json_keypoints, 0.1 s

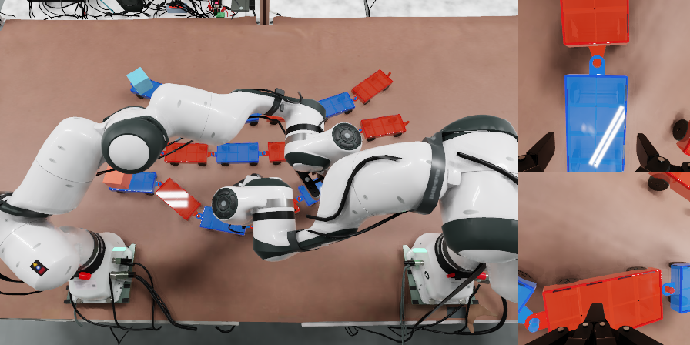R 124 -3 59, 16 -30 -94, 41 -85 34, 0. L 220 -180 63, 0 -2 -100, 89 46 -1, 89. Camera -93 17 1041, 34 1 -94, 0 -100 -1
{"right": {"points": [104.6, 33.3, 172.0, 119.9, 5.9, 55.7, 128.1, -11.0, 62.5]}, "left": {"points": [219.6, -178.0, 182.5, 267.7, -154.7, 62.1, 171.4, -204.9, 63.0]}}

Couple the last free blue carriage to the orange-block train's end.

{"right": {"points": [104.1, 33.8, 163.7, 120.8, 6.9, 47.5, 128.8, -10.1, 54.4]}, "left": {"points": [240.2, -158.3, 220.0, 282.2, -128.7, 99.6, 193.9, -185.3, 100.5]}}
